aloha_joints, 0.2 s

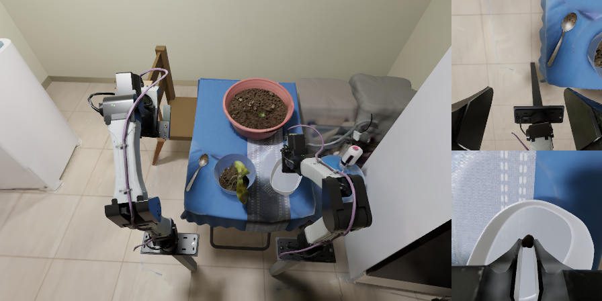R joints 10 88 44 -13 4 5, 326 -203 35, 54 2 -84, 5 -100 1, 13. L joints 11 86 111 -87 6 11, 279 291 317, 48 -2 -88, -3 -100 1, 87. Camera -176 32 988, 52 3 -86, 4 -100 0
[0.186, 1.502, 1.940, -1.518, 0.107, 0.184, 1.00, 0.169, 1.542, 0.762, -0.226, 0.068, 0.095, 0.15]

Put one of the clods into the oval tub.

[0.186, 1.502, 1.940, -1.518, 0.107, 0.184, 1.00, 0.174, 1.537, 0.755, -0.213, 0.066, 0.085, 0.00]
